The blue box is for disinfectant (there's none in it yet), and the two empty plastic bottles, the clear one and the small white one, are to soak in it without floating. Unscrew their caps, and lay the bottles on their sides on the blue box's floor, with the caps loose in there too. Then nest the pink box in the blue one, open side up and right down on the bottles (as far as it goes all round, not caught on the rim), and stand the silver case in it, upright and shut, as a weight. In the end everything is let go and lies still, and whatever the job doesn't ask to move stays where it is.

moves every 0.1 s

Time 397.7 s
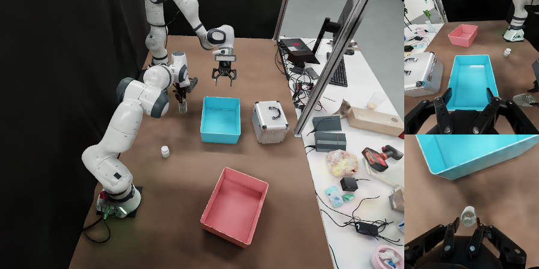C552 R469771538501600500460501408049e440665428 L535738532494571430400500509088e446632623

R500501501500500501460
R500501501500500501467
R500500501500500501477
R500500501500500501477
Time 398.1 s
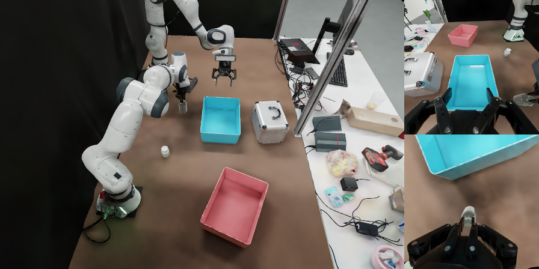C552 R469771538501600500460501408023e440665428 L535738532494571430400500509088e446632623

R500500501500500501477
hold
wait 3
R499494500
R500488499
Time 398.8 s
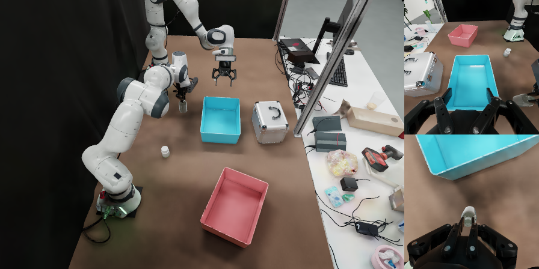C552 R469771538501600500460501409023e440665428 L535738532494571430400500509088e446632623

R503471498
R505455496
R512437487505502501490
R518424477509503501490
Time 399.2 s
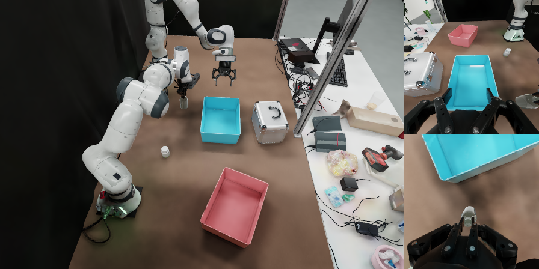C552 R471764539499600502458502409023e440664427 L535738532494571430400500509088e446632623

R527425459516506501490
R532433443522509501490
R539451430527511500490
R543465421528513499490
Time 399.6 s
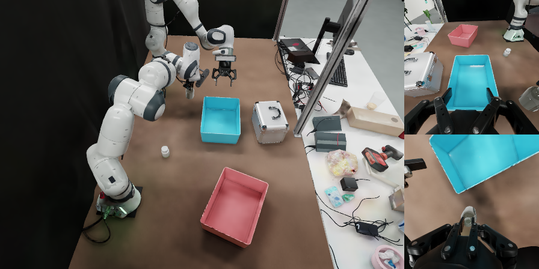C552 R485740532495595531448524418023e440648409 L535738532494571430400500509088e446632623

R551480424526514498490
R558489433524514498490
R565497451520512497490
R570502468517510497490
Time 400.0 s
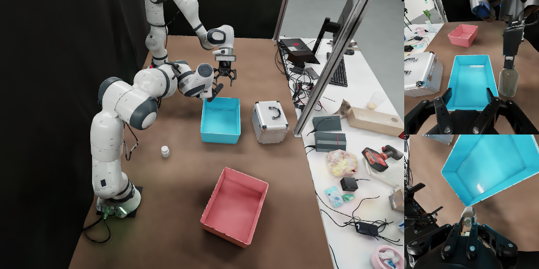C552 R506735516500583556437543436023e439640394 L535738532494571430400500509088e446632623

R569505483514508498490
R566506494513507499490
R558505502512505500490
R551504506511504500490
